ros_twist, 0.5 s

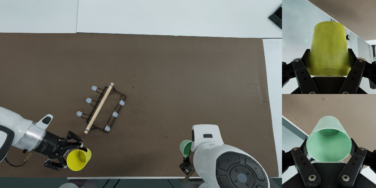R 327 -192 288, -11 -13 -98, 72 -70 1, 77. L 289 240 224, -50 -67 -55, 80 -60 0, 71. Camera 457 13 865, 14 -2 -99, 0 -100 2

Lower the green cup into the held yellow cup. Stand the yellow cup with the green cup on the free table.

right_twist: {linear: {x: -0.022, y: 0.063, z: 0.033}, angular: {x: 0.00, y: 0.00, z: 0.16}}
right_gripper: {position: 0.036}
left_twist: {linear: {x: -0.023, y: -0.107, z: -0.007}, angular: {x: -0.01, y: 0.00, z: 0.30}}
left_gripper: {position: 0.031}
